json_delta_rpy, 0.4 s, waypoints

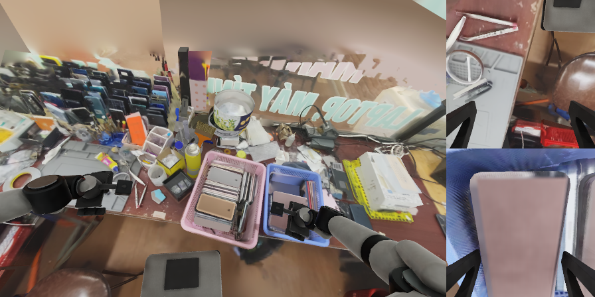R 227 -463 90, 4 7 -100, 92 -39 1, 78. L 315 196 183, 3 3 -100, -100 -4 -3, 89. Camera 96 -135 814, 55 -10 -83, -6 -99 8

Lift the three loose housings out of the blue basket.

{"right": {"position": {"x": 1.4, "y": 3.7, "z": -5.4}, "rotation": {"roll": 0.0, "pitch": -0.5, "yaw": 0.0}, "grip": 0.81}}
